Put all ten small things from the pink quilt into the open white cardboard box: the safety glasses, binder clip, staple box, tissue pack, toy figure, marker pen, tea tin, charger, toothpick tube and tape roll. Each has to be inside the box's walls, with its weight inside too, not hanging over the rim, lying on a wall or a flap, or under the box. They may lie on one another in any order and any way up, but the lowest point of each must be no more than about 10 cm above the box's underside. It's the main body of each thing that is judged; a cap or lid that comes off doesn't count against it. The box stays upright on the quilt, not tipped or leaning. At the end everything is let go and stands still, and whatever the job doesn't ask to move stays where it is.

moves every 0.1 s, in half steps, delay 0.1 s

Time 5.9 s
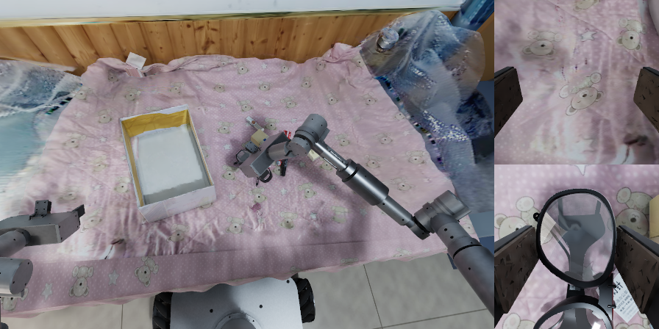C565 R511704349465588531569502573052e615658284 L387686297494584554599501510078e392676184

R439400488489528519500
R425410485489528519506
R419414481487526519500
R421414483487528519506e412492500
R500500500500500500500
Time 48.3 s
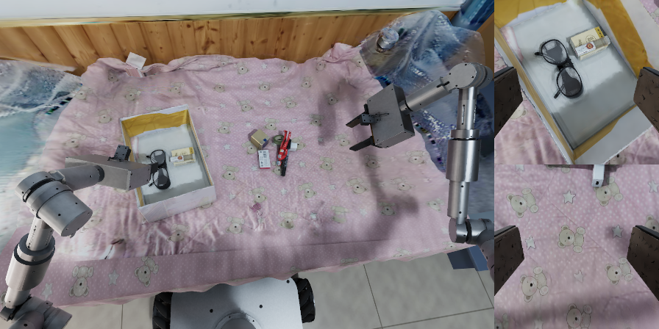C565 R590674353459591501503500600074e639654279 L440667327521584550597490476078e385672243

L566424536503512512500e512424627
L548434527503506512500e511428601
L533448520503504510500e509442573
L517468511502502506500e507464541
L506486504e503486514
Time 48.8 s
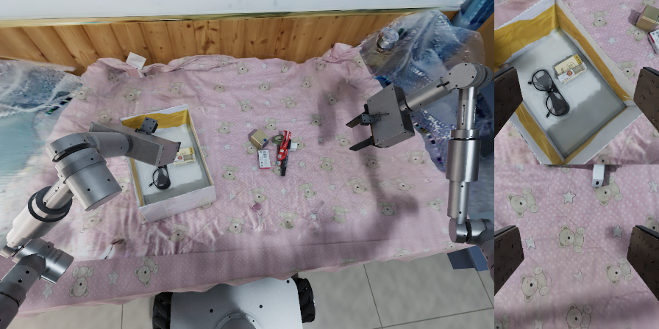C565 R590674353459591501503500600074e639654279 L455650334517584551595500468078e388655270

hold
hold
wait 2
L508504503500502500500e500500500
L527512514500506500500e508498505
L554524528498510500500e519496509
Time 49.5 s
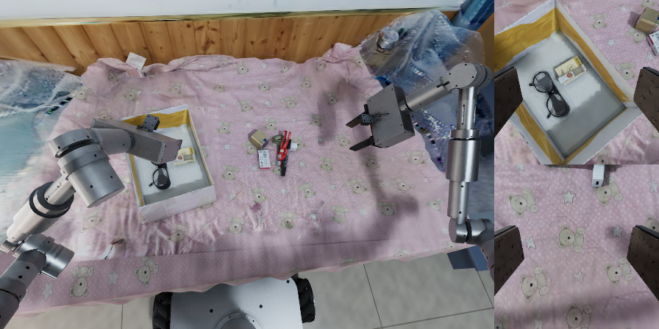C565 R590674353459591501503500600074e639654279 L456650335516585550595501468078e389653273

L578536537496516500500e529492516
L597546542494520498500e537488518
L611558547494520498500e545486521
L621566548494522498500e553482523
L623572548496522498500e557480524
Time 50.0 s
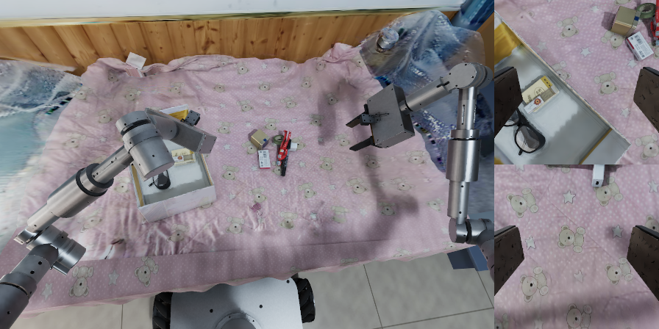C565 R590674353459591501503500600074e639654279 L479664346525587543588498453078e397651276

L621576550498520500500e559478522
L613580547498518500500e561474522
L603576547500516498500e559474518
L589574548502514498500e555476514
L575568545504512500500e553476512
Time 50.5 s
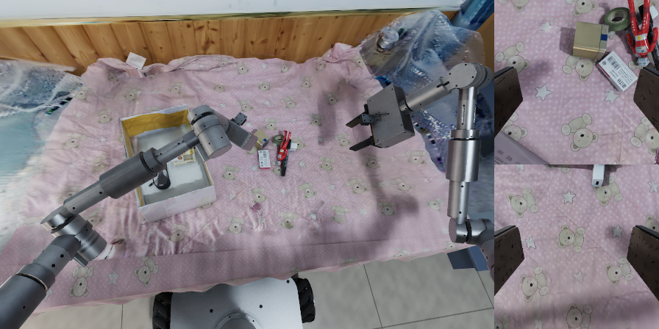C565 R590674353459591501503500600074e639654279 L508685359533587537579496439078e412645281

L559558542506510500500e548476509
L546546539506508500500e542480507
L532536534506506500500e534484504
L522526526506504500500e526488502
L511514515e514492501
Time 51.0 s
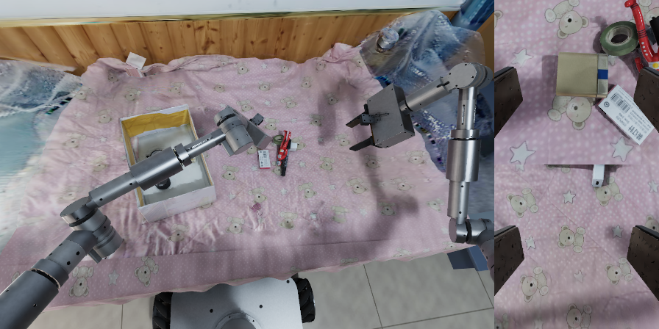C565 R590674353459591501503500600074e639654279 L521698370535585538574499433078e423640284

L506504504e506496500
hold
hold
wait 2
L506508502498500502500
L512514503496498504500
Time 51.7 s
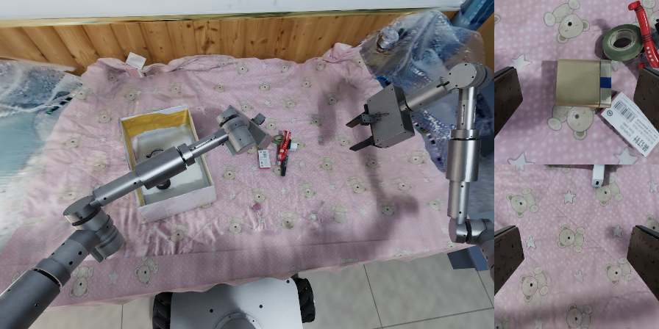C565 R590674353459591501503500600074e639654279 L522700371535585539574500433078e425639284

L512516501
L508520501498500502500
L504524500
L502522500
L502522498
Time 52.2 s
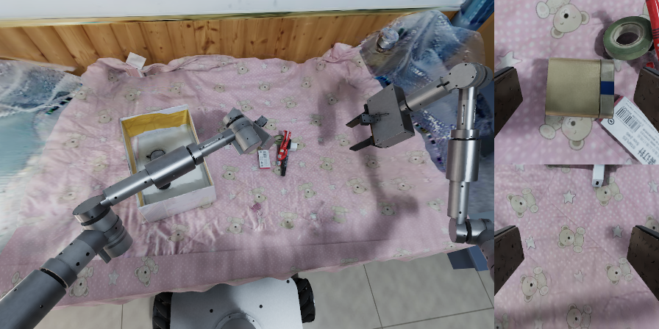C565 R590674353459591501503500600074e639654279 L524705371533587537575500433078e430637283

L500524500
L500518500
L500512500
L500510500500500500495
L500510500500500500495
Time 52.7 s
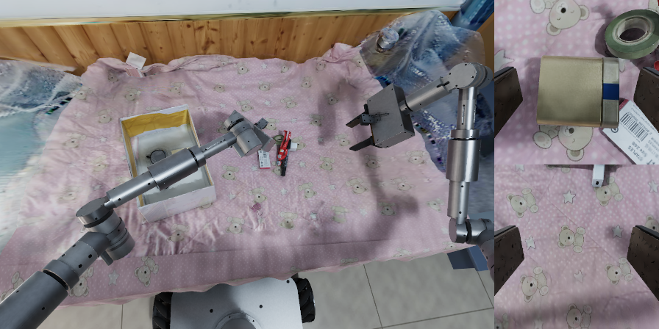C565 R590674353459591501503500600074e639654279 L524708372533587537574500433076e431638282

L500510500500500500492
L500510498500500500492
L500506500500500500492
L500502500500500500492
L500500500500500500492
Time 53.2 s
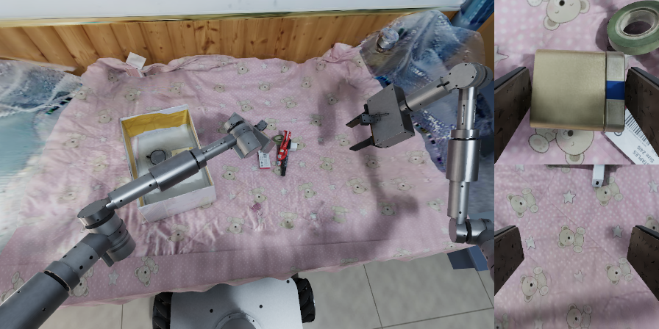C565 R590674353459591501503500600074e639654279 L524710372533587537574500433061e432639282

L500500500500500500492
L498500500500500500492
L498500500500500500492
L500500500500500500492
L500500500500500500495
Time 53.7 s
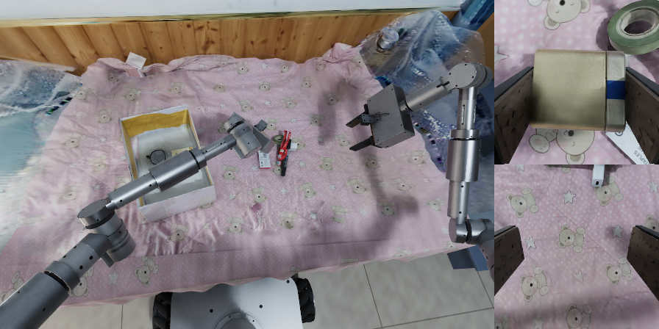C565 R590674353459591501503500600074e639654279 L524710372533587537574500433052e431638282

L500500500500500500495
L500452500500500500506
L500404500
L498384504
L500382504
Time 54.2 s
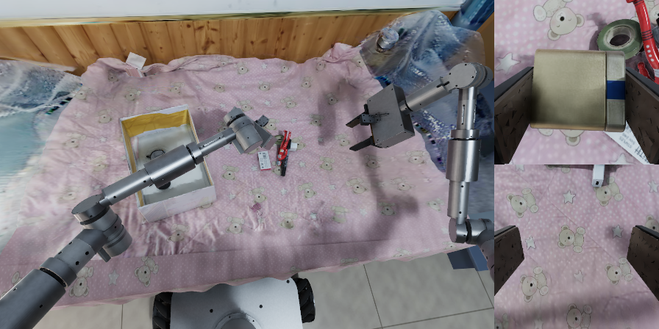C565 R590674353459591501503500600074e639654279 L524699371533587537574500433052e428636284

L485386489496514498500
L468388476492530493500
L448402469491534491500
L438414460490532493500
L461454477494518496500
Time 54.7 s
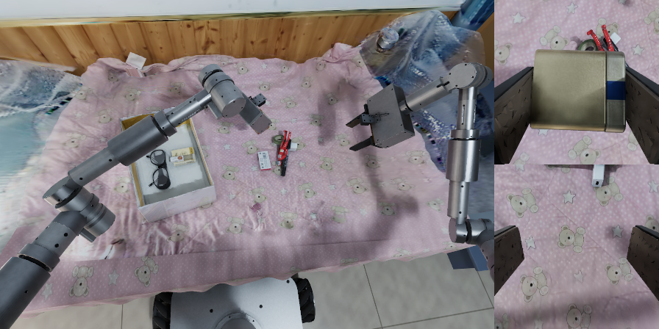C565 R590674353459591501503500600074e639654279 L517670365543587524558494419052e418629291

L488488497
hold
hold
hold
L491502491498502500500e492506497
L462506465492510499500e469524490
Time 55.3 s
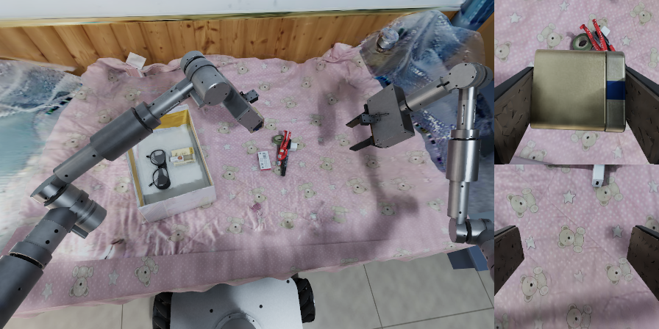C565 R590674353459591501503500600074e639654279 L514666363546587520554491416052e412630291

L426510435486520495500e439548478
L389510417486524493500e414566462
L366508405488528493500e401572449
L356504400490530493500e402568439
L360500407494526494500e410558436
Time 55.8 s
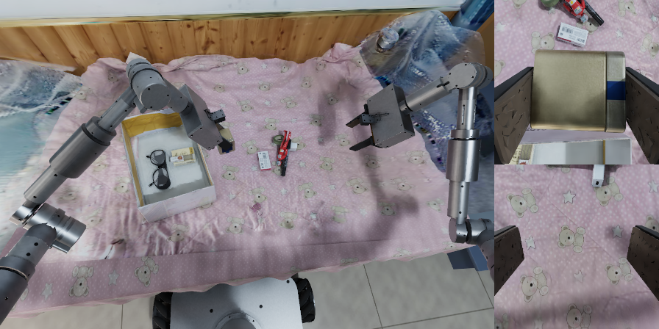C565 R590674353459591501503500600074e639654279 L489667342552586501533481407052e396642283

L383500424498520496500e428544443
L425500451500512498500e456526463
L471500480e483510485
L494500498
hold
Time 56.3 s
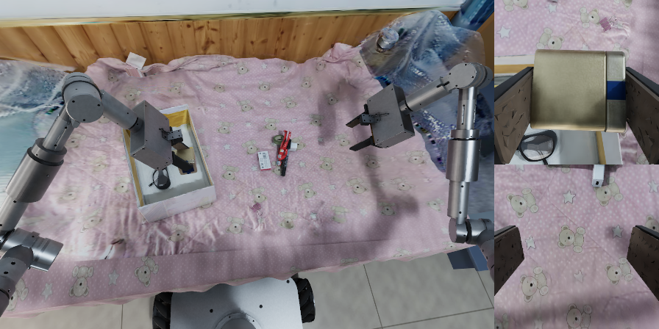C565 R590674353459591501503500600074e639654279 L468668329553584493521478405052e381651272

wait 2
L504530502e489504491
L508602503e466510474
L500658498e449514459
L488640493e456512463
L490564495e479504483
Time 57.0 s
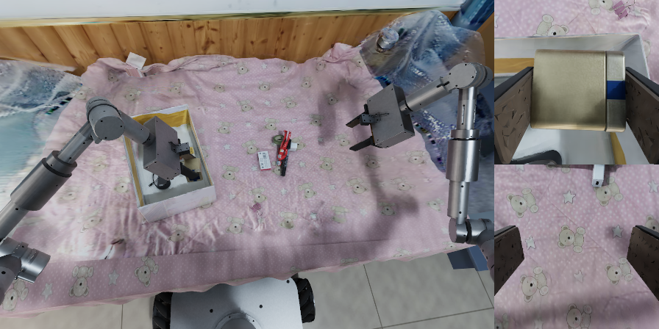C565 R590674353459591501503500600074e639654279 L470689329554584493520479404052e376652268

L494516498
hold
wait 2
L500510500
L500520500
L500524500
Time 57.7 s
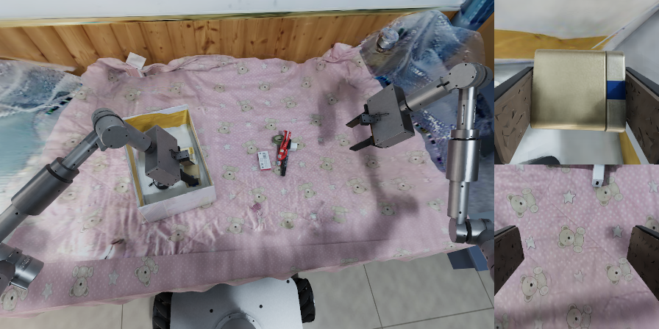C565 R590674353459591501503500600074e639654279 L469694329554584493520479404052e373653266

L500526500
L500526500
L500524500
L500524500
L500526500
